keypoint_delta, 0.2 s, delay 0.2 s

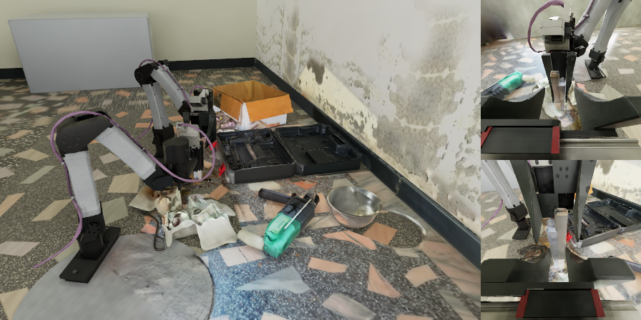R -151 534 1001, 14 1 99, 99 1 -14, 30. L -150 490 1011, -13 0 -99, -99 0 13, 65. Camera 729, 0 48 88, 100 0 0

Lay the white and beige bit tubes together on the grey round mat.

R498500499530499496470498504 L500502500496498500505500499
